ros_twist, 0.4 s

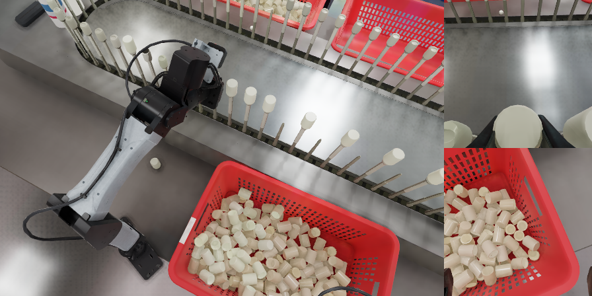R 274 -279 307, 50 1 -87, -1 -100 -2, 98. L 437 336 351, 76 27 -59, 33 -94 -1, 27. Camera 157 14 937, 27 27 -92, 72 -69 0

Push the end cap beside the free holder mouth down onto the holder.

right_twist: {linear: {x: 0.000, y: 0.000, z: 0.000}, angular: {x: 0.00, y: 0.00, z: 0.00}}
right_gripper: {position: 0.098}
left_twist: {linear: {x: -0.005, y: 0.014, z: 0.075}, angular: {x: 0.02, y: -0.05, z: 0.01}}
left_gripper: {position: 0.016}
